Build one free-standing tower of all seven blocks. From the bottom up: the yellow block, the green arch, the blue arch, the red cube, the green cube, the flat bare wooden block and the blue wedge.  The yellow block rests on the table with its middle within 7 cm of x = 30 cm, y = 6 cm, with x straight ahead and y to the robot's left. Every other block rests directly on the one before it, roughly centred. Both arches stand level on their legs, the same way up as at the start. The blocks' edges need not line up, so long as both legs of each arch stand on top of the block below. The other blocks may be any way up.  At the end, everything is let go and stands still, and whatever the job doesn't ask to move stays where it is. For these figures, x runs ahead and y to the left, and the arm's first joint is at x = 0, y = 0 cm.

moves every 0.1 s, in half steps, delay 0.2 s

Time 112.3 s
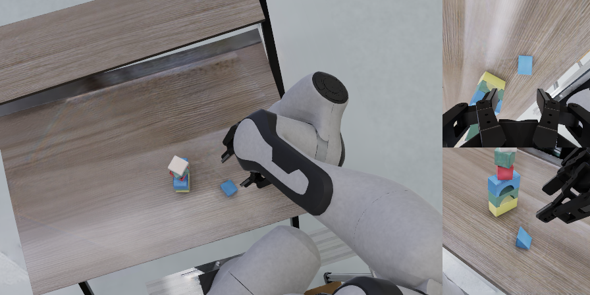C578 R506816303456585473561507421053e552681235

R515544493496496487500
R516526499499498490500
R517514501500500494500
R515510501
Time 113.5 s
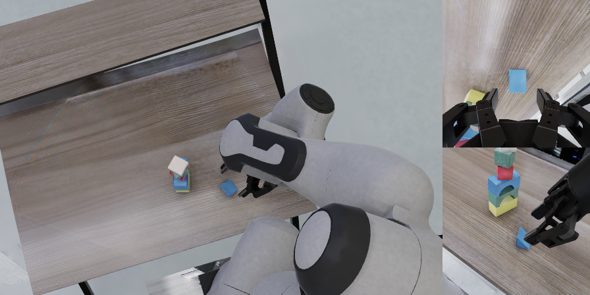C578 R506828300460587470561501421053e546677253

R499498504
R499498503
hold
hold
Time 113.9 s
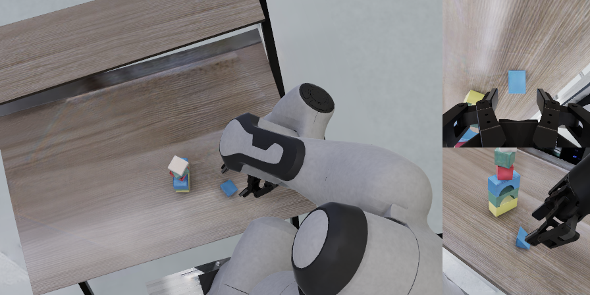C578 R506828300460587470561500421053e546677253

hold
R489516493500498500500
R481532487
R476546483
R476552476
R481542479497498499500
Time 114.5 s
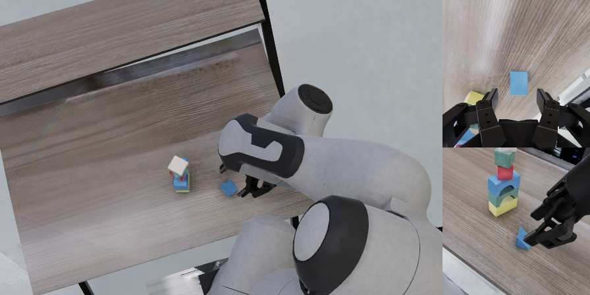C578 R505830300460586470561501421053e546678256

R486532481
R492518488
R494510494
R494504496
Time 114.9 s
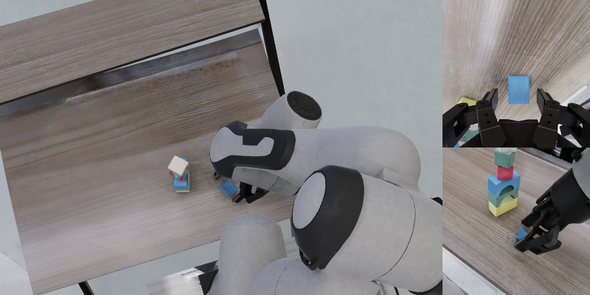C578 R503836298461587469562500422053e546680264

R494504496
R492502496
R492502496
R492502496501500502460
R492502496501500502460
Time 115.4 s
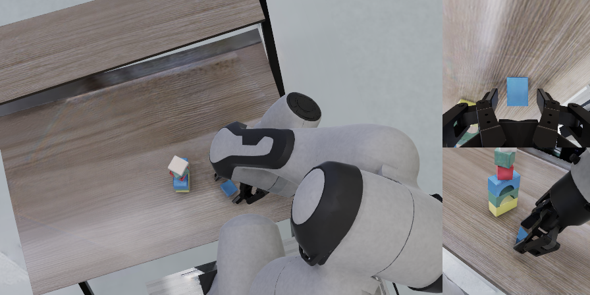C578 R503836298461587469562499422053e546680265

R493502498501500502460
R495500497501500502460
R497484499500502500468
R498468501497502499473
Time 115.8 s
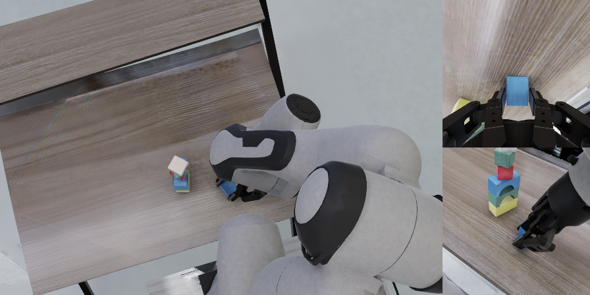C578 R502836297461587469563500422030e547680265

R500420500497502499473
R504382494493502498473
R508340491493502498490e519500263
R509306489495504497490e537532222
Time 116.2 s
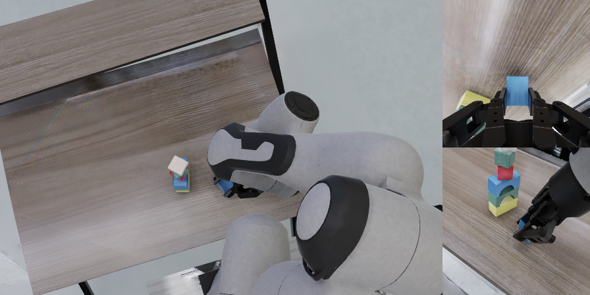C578 R500832298460587470563502423027e547679258

R492280496499506498490e549562213
R477262507503508497490e554582229
R439288519507510496490e550574310
R404332522505510496490
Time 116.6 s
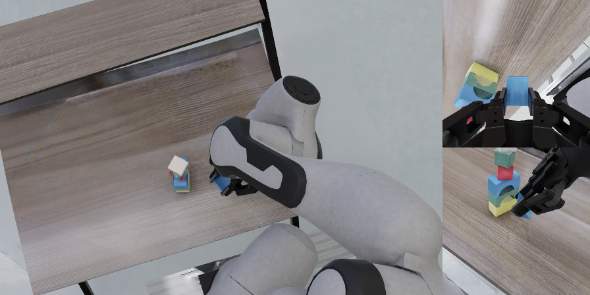C578 R498813297460585465565499424027e550679237

R382416511
R377482502492500496490
R412524494490498495490
R446544496489498491490
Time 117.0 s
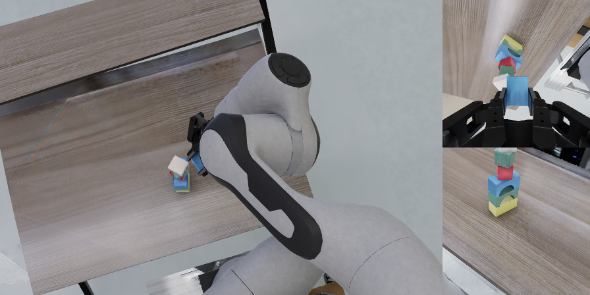C578 R486789303457587474561506421027e556687218

R479544494489500491490
R496536495489502493490
R503524495492502496490
R500516494493502498490
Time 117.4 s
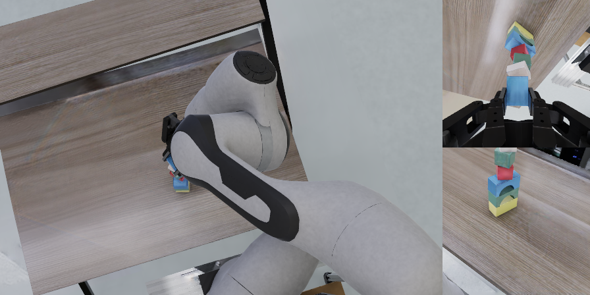C578 R477792303459587472562504422027e556684228

R499510492493500498490
R498510492493500498490
R497510490493500498490
R497510490493500498490
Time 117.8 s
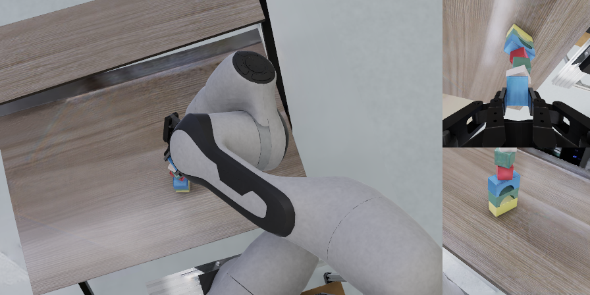C578 R477793304460587472561503421027e555683229

R499510492495498497490
R500508494
R501504497
hold
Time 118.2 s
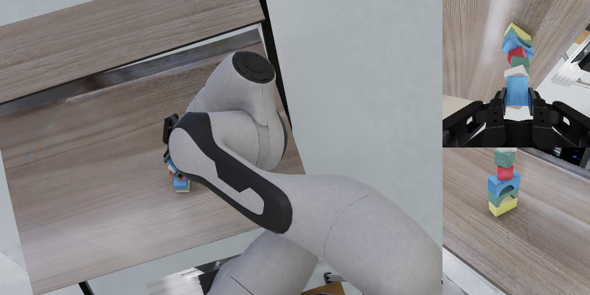C578 R477794303460586470560501420027e554682230

R501496502
R499494503
R501494502
R501496502
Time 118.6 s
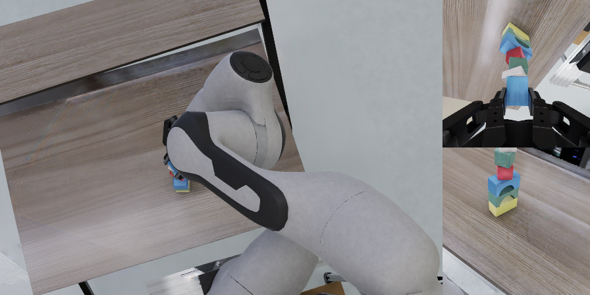C578 R477795302460587469561500421027e553681231

hold
hold
hold
hold
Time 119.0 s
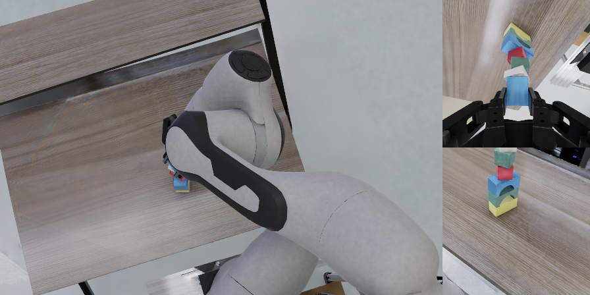C578 R477795303461587470562500421027e552681231

R502502499
R503504501
R503504501
R503506501
R503506501498502501530
R503506501498502501530
R503492501498500501530
R503480501500500500523
R506450504500500500540
